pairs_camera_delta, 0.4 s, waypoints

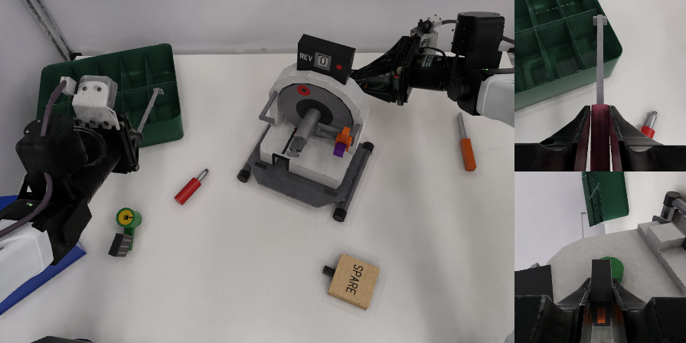R 177 -165 689, -85 -22 48, 29 57 77, 16. L -218 -64 668, 17 -64 75, 99 10 -13, 16. Camera 703, -5 -50 -86

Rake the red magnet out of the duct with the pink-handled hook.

R: position x=+0 y=+0 z=+0 rotation rx=+0.1 ry=-0.5 rz=-0.4 grip=-12 | L: position x=+47 y=+45 z=-21 rotation rx=+2.2 ry=+5.0 rz=+7.3 grip=-16
